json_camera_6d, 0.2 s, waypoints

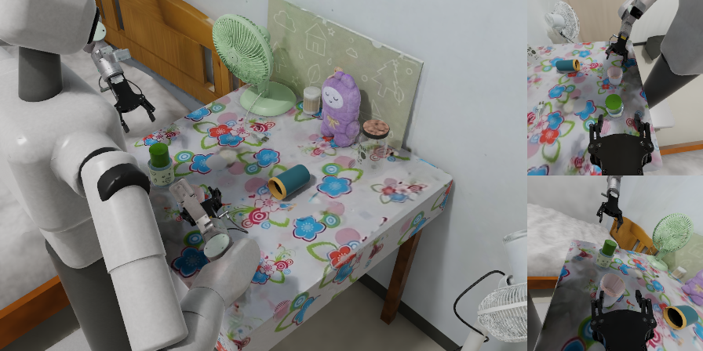R -158 62 1272, -33 -42 85, 82 -57 4, 69. L -331 -143 1376, 48 88 0, -78 43 -46, 69. Camera 1000, 0 -74 -68
{"right": {"position": [-0.158, 0.062, 1.272], "rotation": [-0.464, -0.708, -0.533, 0.823, -0.567, 0.037], "gripper": 0.069}, "left": {"position": [-0.331, -0.143, 1.376], "rotation": [0.400, -0.220, -0.890, -0.782, 0.425, -0.456], "gripper": 0.069}}

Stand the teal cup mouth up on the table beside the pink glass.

{"right": {"position": [-0.134, 0.049, 1.270], "rotation": [-0.664, -0.555, -0.501, 0.612, -0.789, 0.064], "gripper": 0.070}, "left": {"position": [-0.332, -0.143, 1.377], "rotation": [0.400, -0.227, -0.888, -0.782, 0.421, -0.460], "gripper": 0.070}}
